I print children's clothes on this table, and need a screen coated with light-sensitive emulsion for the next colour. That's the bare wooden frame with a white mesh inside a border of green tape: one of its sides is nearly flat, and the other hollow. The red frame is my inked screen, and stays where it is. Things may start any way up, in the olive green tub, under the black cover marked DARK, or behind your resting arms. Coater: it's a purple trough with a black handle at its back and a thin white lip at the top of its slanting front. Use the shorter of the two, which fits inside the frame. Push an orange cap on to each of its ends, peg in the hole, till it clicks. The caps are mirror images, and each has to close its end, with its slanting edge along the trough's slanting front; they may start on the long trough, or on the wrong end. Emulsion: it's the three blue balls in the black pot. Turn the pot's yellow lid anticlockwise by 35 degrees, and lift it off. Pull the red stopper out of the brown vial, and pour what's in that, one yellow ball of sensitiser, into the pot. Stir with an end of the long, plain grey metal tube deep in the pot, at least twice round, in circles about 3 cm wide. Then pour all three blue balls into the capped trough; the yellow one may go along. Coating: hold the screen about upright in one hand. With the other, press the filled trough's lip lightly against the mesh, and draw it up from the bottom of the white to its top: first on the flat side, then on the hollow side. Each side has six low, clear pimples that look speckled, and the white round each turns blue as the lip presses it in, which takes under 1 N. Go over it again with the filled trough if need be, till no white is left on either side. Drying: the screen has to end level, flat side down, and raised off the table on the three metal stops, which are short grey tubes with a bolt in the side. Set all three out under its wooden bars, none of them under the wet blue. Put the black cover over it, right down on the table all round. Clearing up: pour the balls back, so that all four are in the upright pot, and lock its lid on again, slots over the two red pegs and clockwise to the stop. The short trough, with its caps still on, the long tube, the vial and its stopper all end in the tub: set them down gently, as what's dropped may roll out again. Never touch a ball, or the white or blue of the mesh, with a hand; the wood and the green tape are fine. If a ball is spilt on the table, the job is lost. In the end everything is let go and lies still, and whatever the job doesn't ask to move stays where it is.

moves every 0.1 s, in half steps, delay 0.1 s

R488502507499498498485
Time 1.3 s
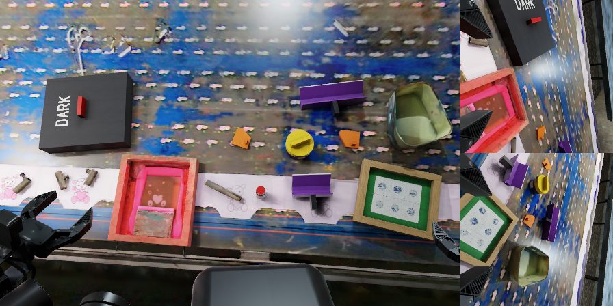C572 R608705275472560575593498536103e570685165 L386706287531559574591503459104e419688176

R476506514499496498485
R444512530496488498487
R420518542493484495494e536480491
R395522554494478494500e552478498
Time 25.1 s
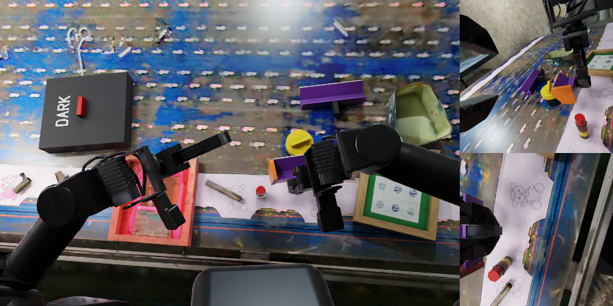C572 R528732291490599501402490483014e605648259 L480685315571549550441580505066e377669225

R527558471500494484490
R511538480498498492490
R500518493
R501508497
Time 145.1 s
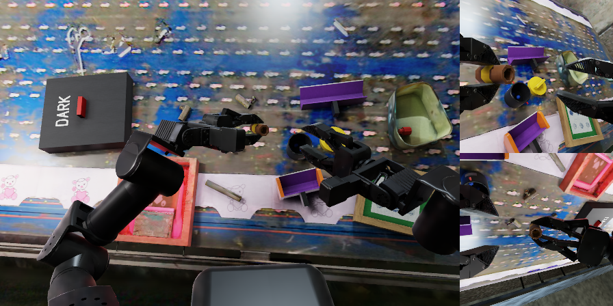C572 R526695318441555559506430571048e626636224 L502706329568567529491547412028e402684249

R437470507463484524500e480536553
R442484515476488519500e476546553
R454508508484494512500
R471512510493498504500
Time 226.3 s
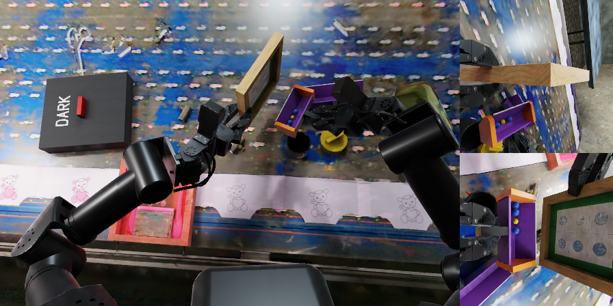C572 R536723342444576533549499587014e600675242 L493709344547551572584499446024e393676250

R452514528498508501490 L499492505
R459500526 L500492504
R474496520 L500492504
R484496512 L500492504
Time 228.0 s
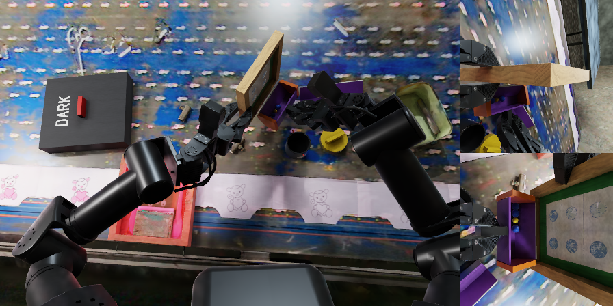C572 R526726347445576535554500584014e591679248 L493709345547550573585499447024e394676250

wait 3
R492500502
R487500505502500503490
R480502509501498506490
R479504512
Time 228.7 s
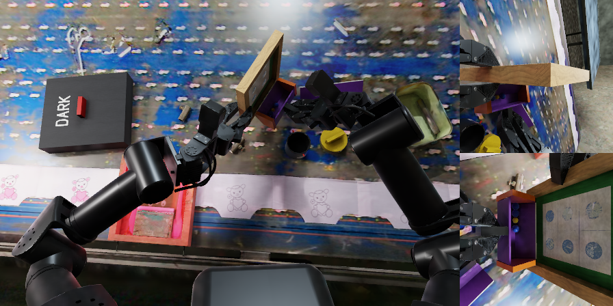C572 R524726349444575536554500584014e589679249 L493709345547550573585499447024e394676250

R481504511
R479498512501498502490
R484500512
R484500512
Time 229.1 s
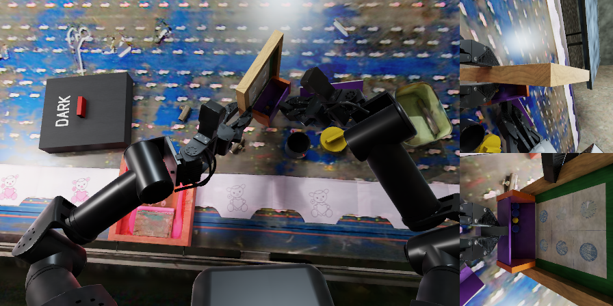C572 R520726351442574535553501585014e587679251 L493709345547550573585499447024e394676250

R486490508
R491480505
R495470503 L503502498
R494462501 L503502498
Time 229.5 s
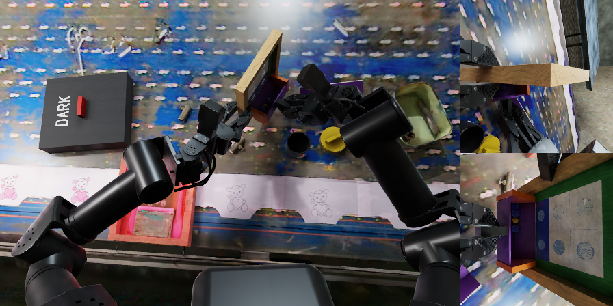C572 R519725352443574535553501585014e585678253 L492708346546549574585500447024e393676250

R495456503 L505504497
R496454505 L504504495
R498454504 L504504495
R498456504 L504504495
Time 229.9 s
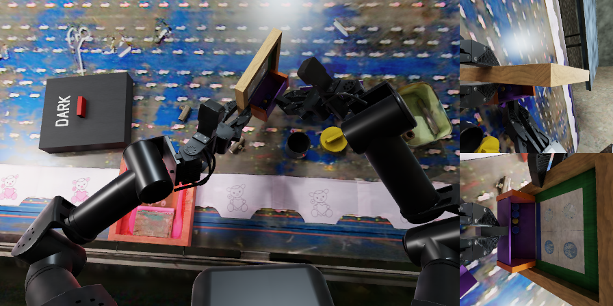C572 R518718352443574535553501585014e586677255 L492708346546549574585500447024e393676250

R498456504 L504506495
R498456504 L506506494
R498454504 L504506495
R498454504 L504506495
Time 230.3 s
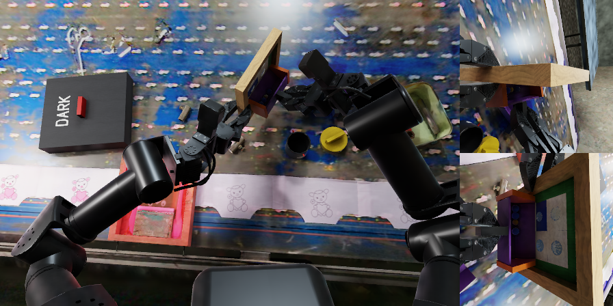C572 R518712352443574535553501585014e587674256 L492708346546549574585500447024e393676250

R498454504 L504506495
R498454504 L504506495
R495454503 L504506495
R495454503 L504504495
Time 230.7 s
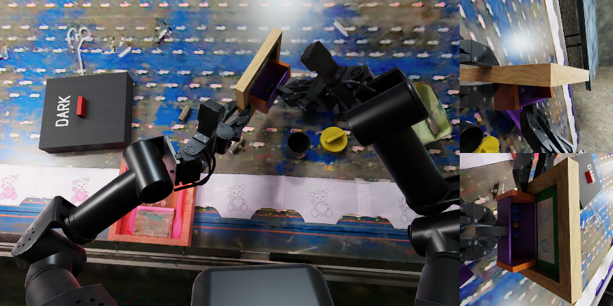C572 R519705352443574535553502585014e587672259 L492708346546549574585500447024e394676250

R498454501 L504504495
R500454500 L502504496
R519466489 L502502496
R540478477 L501502497
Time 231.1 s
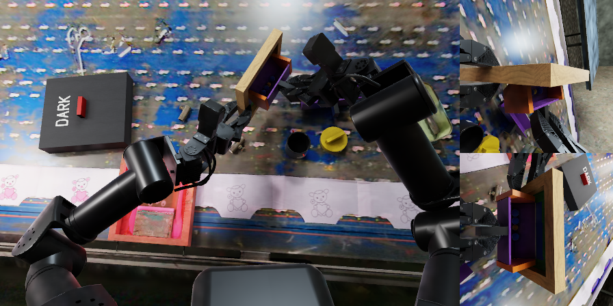C572 R519698352442574535553501585014e589669259 L493708346546550573585499447024e394676250

R555506468
R558530464 L496496505
R553564464 L496496505
R550588466 L496496505
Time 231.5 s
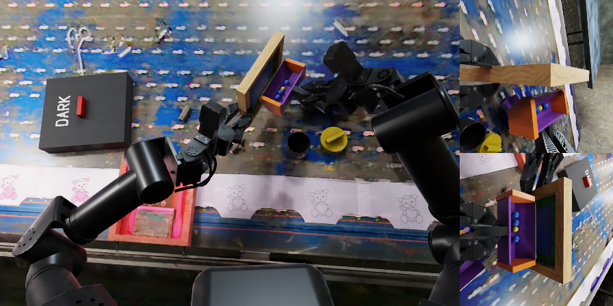C572 R529699346442573536552500585014e595671252 L493709345547550573584499446024e394676250

R540586470e513536439 L496496505
R534570475e507528452 L496498505
R517538486 L496498505
R507518492 L495498503
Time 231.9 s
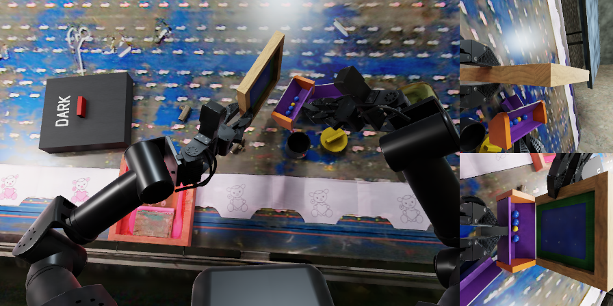C572 R535712341442573535552500585014e598676243 L493709345547550573584499446024e394676250

R504502500 L495498503
R504502500 L495498503
L496498505
L496498505
L498498504
L495498503
L495498503
L498498504
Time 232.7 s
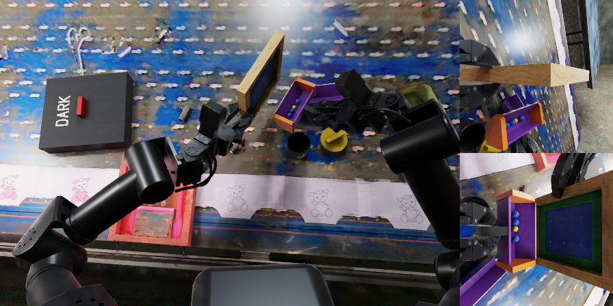C572 R536714341442573535553501585014e599676241 L493709345547550573584499446024e394676250

L498498504
L497498502
L497498502
R507498496 L498498504
R513498490 L498498504
R528500481 L495498503
R539504475503498501490 L495498503
R553510481510492497490 L498498504
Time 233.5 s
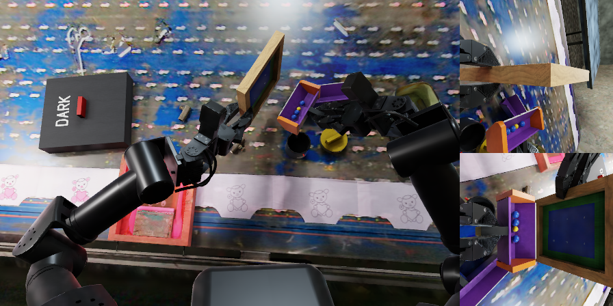C572 R540713339442573536552500585014e602676238 L493709345547550573584499446024e394676250

R557518483516484495490 L498498504
R565528492523480491490 L497498502
R568536498526476489490 L497498502
R564538500527472491490 L498500504
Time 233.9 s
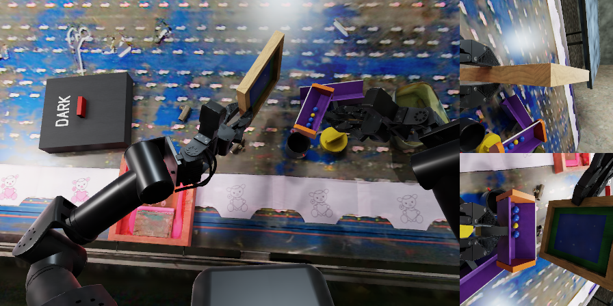C572 R551715337440569539540484590014e608674229 L493709345547550573584499446024e394676250

R565538501529474490490 L498500504
R562534503526478489490 L497500502
R557530502523478491490 L497500502
R540520502516484495490 L498500504
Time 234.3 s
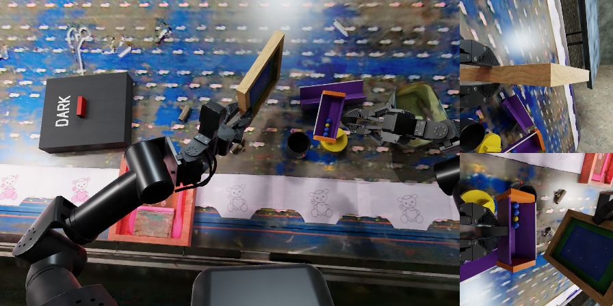C572 R563721338436565542520462590014e610672226 L493709345547550573584499446024e394676250

R526512506511492498490 L498498504
R507504505504496500490 L497498502
R502502503 L497500502
R498500504 L498500504
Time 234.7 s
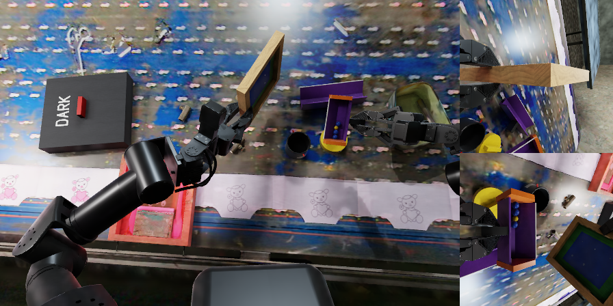C572 R568724338435564542513455589014e610672227 L493709345547550573584499446024e394676250

L498498504
L498498504
L497500502
L497500502
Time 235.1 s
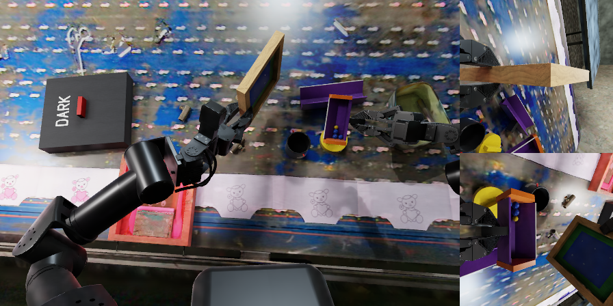C572 R568724338435564542514455589014e609672228 L493709345547550573584499446024e394676250

L498498504
L498498504
L498498504
L498498504
L498498504
L497500502
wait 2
R494500501
R489502502
R476506502
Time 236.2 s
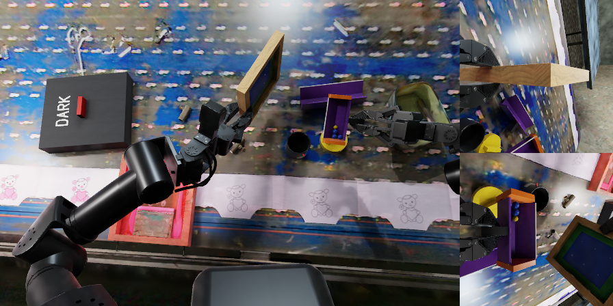C572 R567724338435564542514456589014e609673228 L493709345547550573584499447024e394676250

R466508506
R457510506
R456510507503500501490
R460504502509502495490
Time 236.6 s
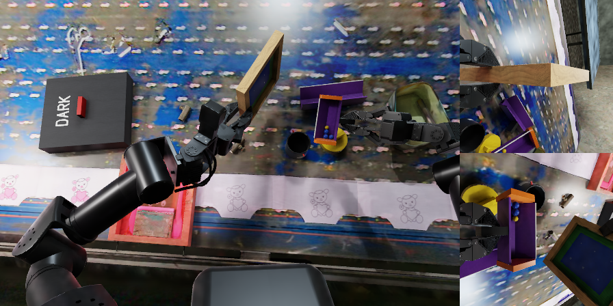C572 R561726340435564542514456589014e608674228 L493709345547550573585499447024e394676250

R468502497514504488490
R479496487517504478490
R490490483522506474490
R491486480525506472490
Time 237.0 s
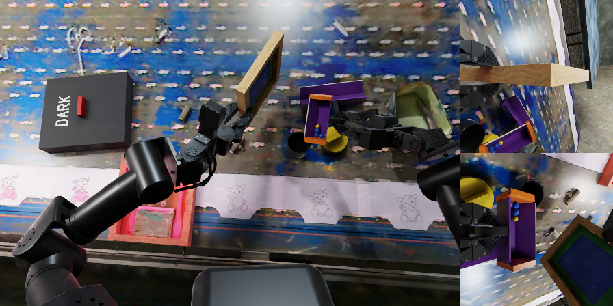C572 R555726340445565552511444582014e608675223 L493709345547550573585499447024e394676250

R491488477524508470490e509498448
R490488478520506475490e504502459
R487488482517504478490
R490492487512502481490
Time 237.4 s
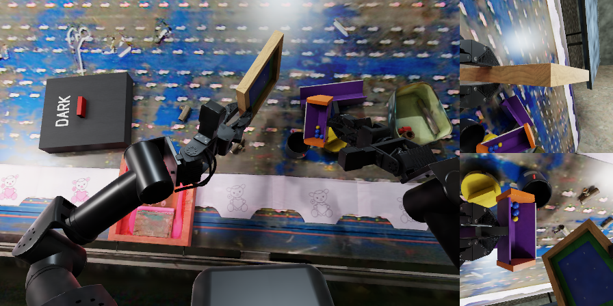C572 R554723338461565565502430571014e610674215 L493709345547550573585499447024e394676250

R487494489505500485490
R489496493504500486490
R489492497505500488490
R490490499503500489490
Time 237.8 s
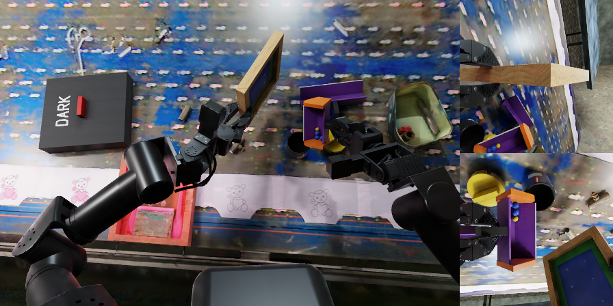C572 R553722336469566569495427568014e610674214 L493709345547550573585499447024e394676250

R490490499503498489490
R488488500505498488490
R490490499505500488490
R487490498503500489490
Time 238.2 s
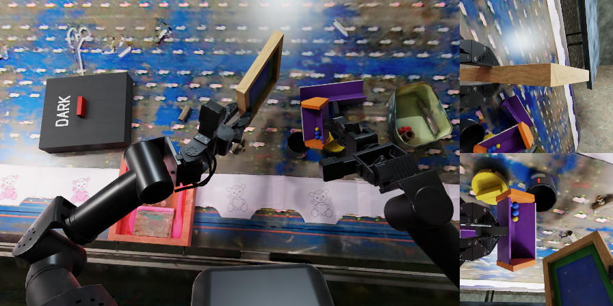C572 R552721336475567570488426566014e610675215 L493709345547550573585499447024e394676250

R487490498503500489490
R488488500505500488490
R488490500505498488490
R487492498503498489490
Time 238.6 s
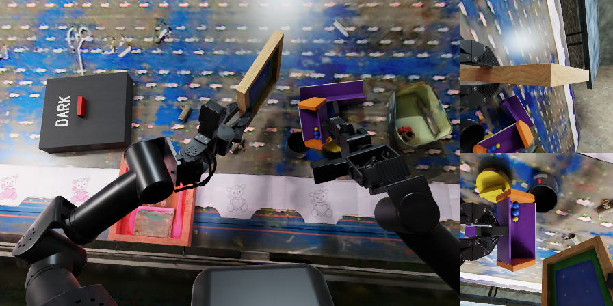C572 R550720335481568571481426565014e609676217 L493709345547550573585499447024e394676250

R490492499503500489490
R488490500503500489490
R488492500503500489490
R487490501506500490490
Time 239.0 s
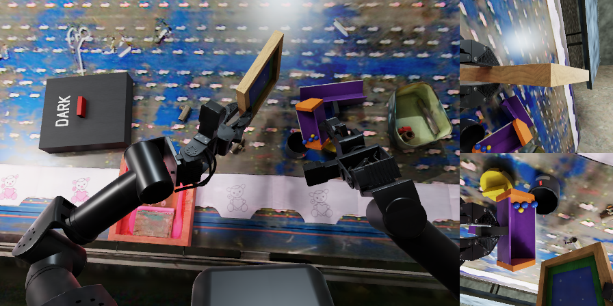C572 R549719335487568572475428564014e607677219 L493709345547550573585499447024e394676250

R487492498506500490490
R487492498503500489490
R488492500503500489490
R488490500504498491490
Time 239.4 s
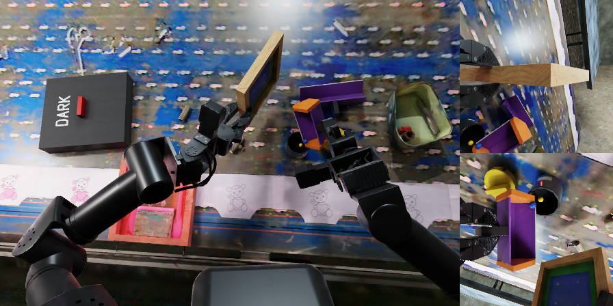C572 R547718335493568573468429563014e605679221 L493709345547550573585499447024e394676250

R490494499504498491490
R493494500503500494490
R495496499502500496490
R498496501
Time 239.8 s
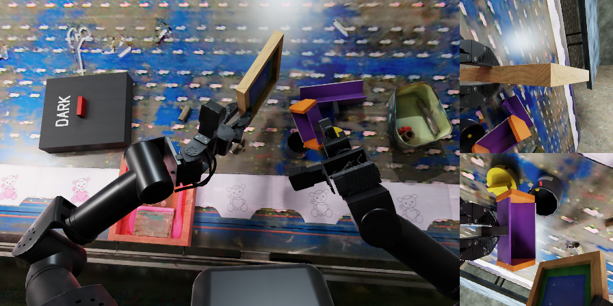C572 R546718334497567575464430561014e604680222 L493709345547550573585499447024e394676250

R499496503
R501496502
hold
hold
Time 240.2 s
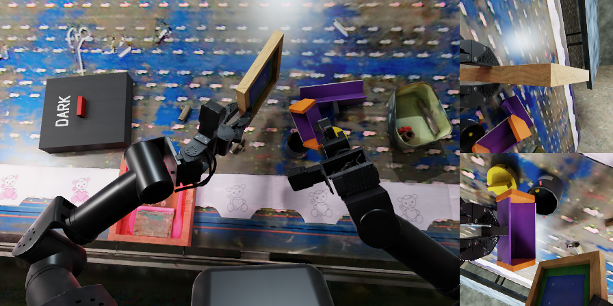C572 R545717334497566575463430561014e604680223 L493709345547550573585499447024e394676250

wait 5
R500492500
R500484500
R503468501499498498490
R505454504
R517454509499482491490
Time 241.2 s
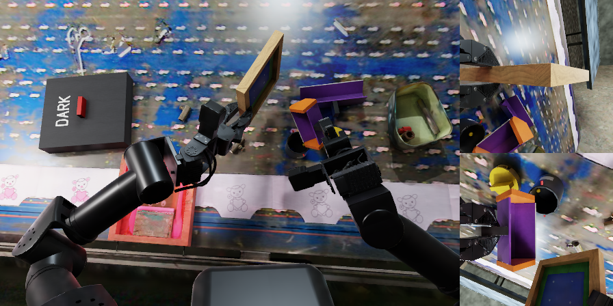C572 R546714334497567574463430561014e606678223 L493709345547550573585499447024e394676250

R527466510498468485490
R554476517498454473490
R564490518495442468490
R580496523496440465490
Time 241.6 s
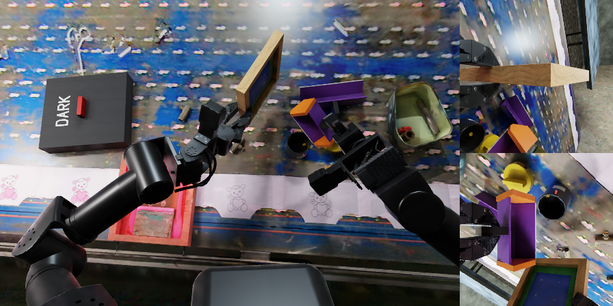C572 R549710334483571569438438549014e615665225 L493709345547550573585499447024e394676250

R581496525496440465490
R579500524496438465490
R575498526495438468490
R572496525494438469490
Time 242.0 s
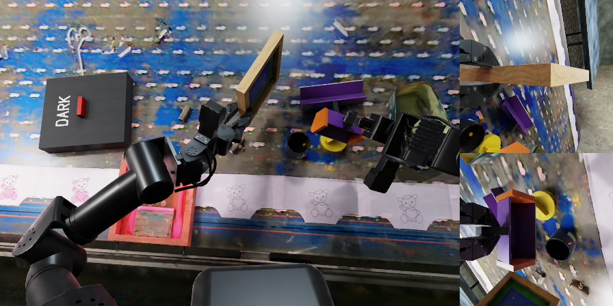C572 R563712336472579554410459513014e620651232 L493709345547550573585499447024e394676250

R563492526495438468490
R559490526494438469490
R552490523495436471490
R558492520493432467490
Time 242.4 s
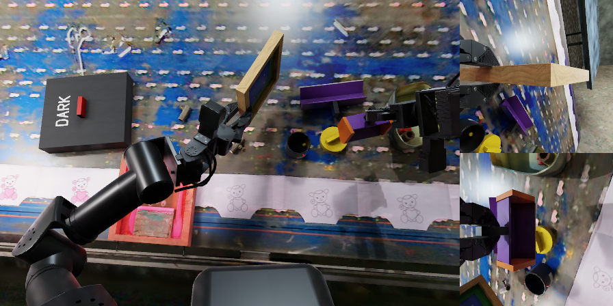C572 R577714339470588537406480471014e614646247 L493709345547550573585499447024e394676250

R568498514490426462490e484424548
R576500511488416456490e484424544
R586502508488412451490e483434535
R593506504487412450490e484450528
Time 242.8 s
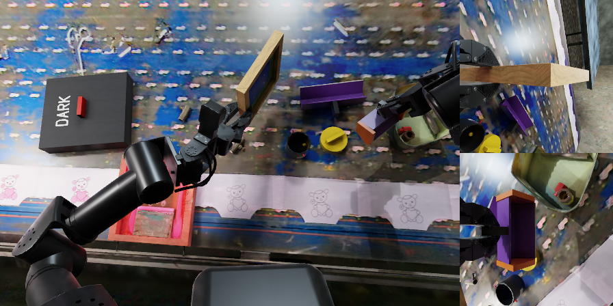C572 R586715343475594522425495434014e611637255 L493709345547550573585499447024e394676250

R586506505487422454490
R574508508490434462490
R567508512493436467490
R565510513493438467490
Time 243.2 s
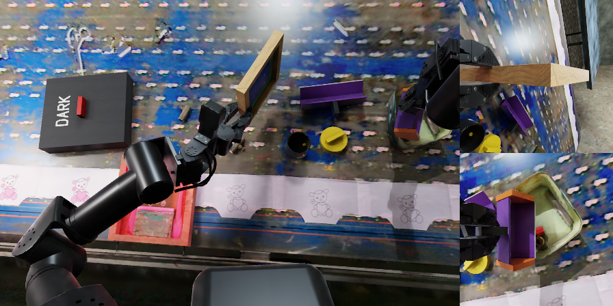C572 R602716344498600506474505404014e609631259 L493709345547550573585499447024e394676250

R564510511493440467490e487476517
R550516510495450475490e483476519
R550518510497462479490
R532520507497480488490
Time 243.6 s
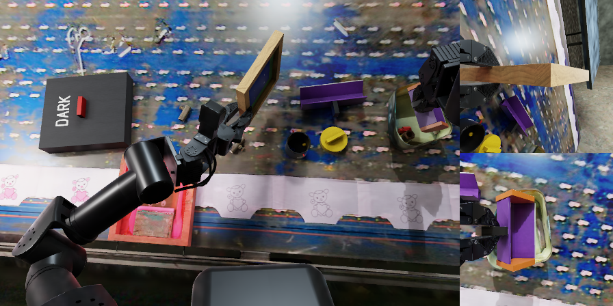C572 R612720346516599504516502401014e607628262 L493709345547550573585499447024e394676250

R514520504499494494490
R505512504e490490510
R503506501e492488507
R507494505
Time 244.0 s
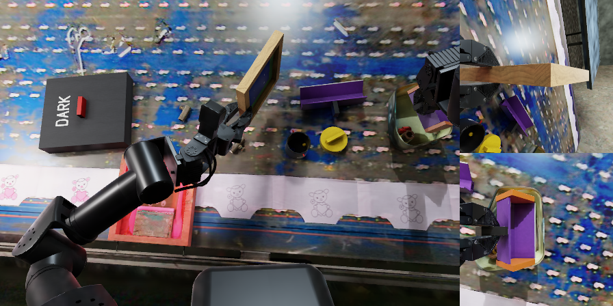C572 R614724346519598504522499402014e605628263 L493709345547550573585499447024e394676250

R506494506
R503496505
R503496505
R503496505
R503496505
R503496505
R502496503
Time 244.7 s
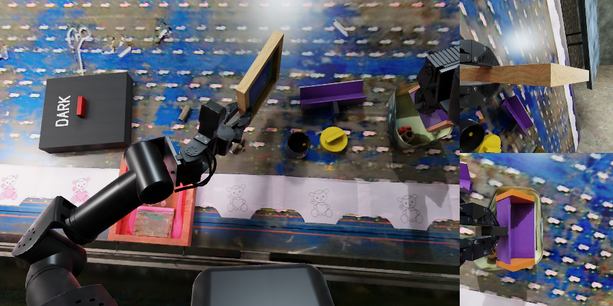C572 R615723346520598504522499402014e605627264 L493709345547550573585499447024e394676250

hold
hold
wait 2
R501506502500500493490
R502510503504498486490
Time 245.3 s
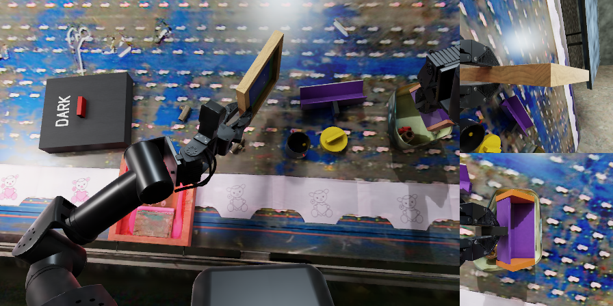C572 R616723347521598504521500402014e604627264 L493709345547550573585499447024e394676250

R495520503505496476490
R497526502504498467490e464488530
R492536502504496470490e457496537
R498540501502496476490
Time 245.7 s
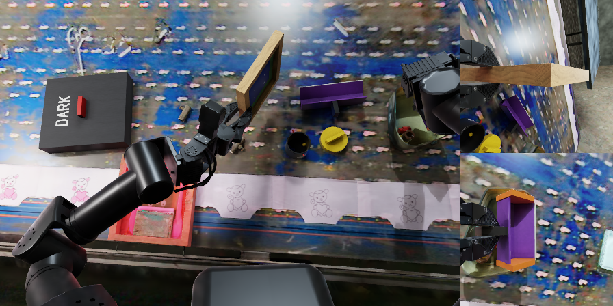C572 R616727348538592509522500402014e600627267 L493709345547550573585499447024e394676250

R501550497500498488490
R499560494
R503558494e468520521
R500554496e463514524
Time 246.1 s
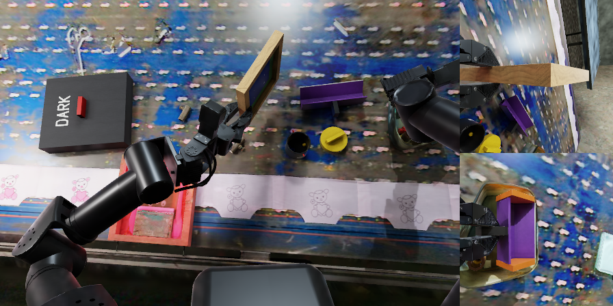C572 R615737348544589510523500403014e595630271 L493709345547550573585499447024e394676250

R506534499
R506524499
R501522495
R501516497e478498513
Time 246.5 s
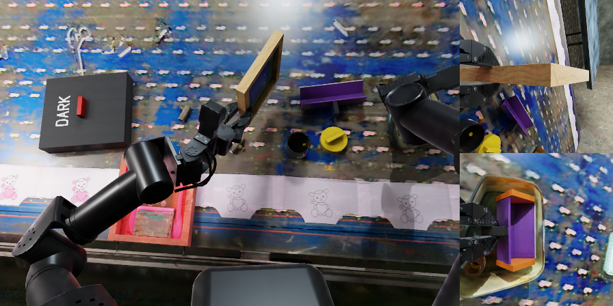C572 R616743348545589510523500403014e590632274 L493709345547550573585499447024e394676250

R501508497e479494512
R506496503
R504498502
hold
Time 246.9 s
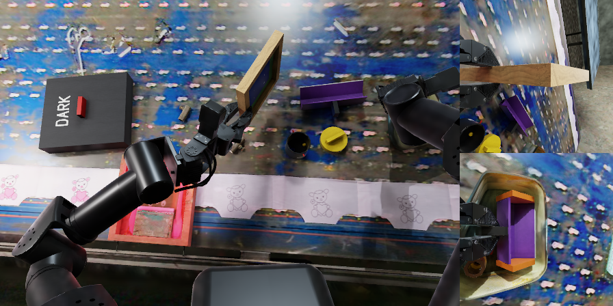C572 R615745348544589510523499403014e588632276 L493709345547550573585499447024e394676250

hold
hold
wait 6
R500500500500500500514
R500500500500500500511
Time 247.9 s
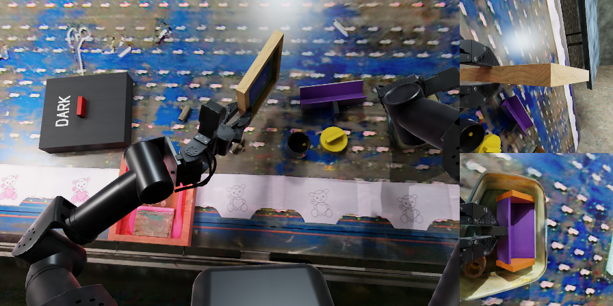C572 R616745348544589510523499403014e588632276 L493709345547550573585499447024e394676250

R500500500500500500509
hold
hold
hold
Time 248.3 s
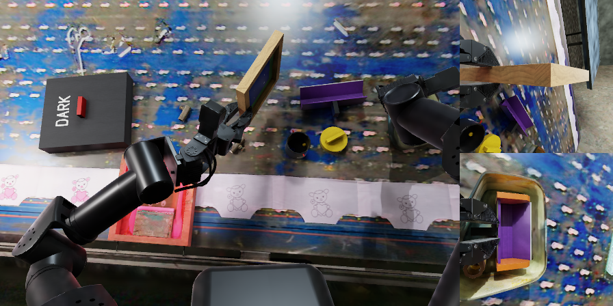C572 R616745348544589510523499403023e588632276 L493709345547550573585499447024e394676250

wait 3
R497492499 L499494498501506502490
R496486498 L497490495499510503490
R492466498 L490478490501520506490
R489452497e495448503 L487466485504530507490
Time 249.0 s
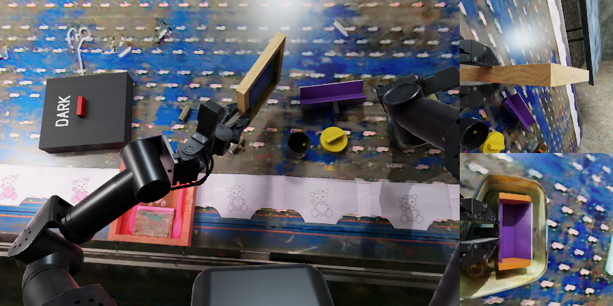C572 R615743348544589510523499403023e588630276 L493708344550551570581500442024e391674250

R482438501501502502500e495436503 L475456485506536510490
R481428504 L471454482505542513490
R463428496505512509500 L470450480505542513490
R449434488509522516500 L470450480505542513490
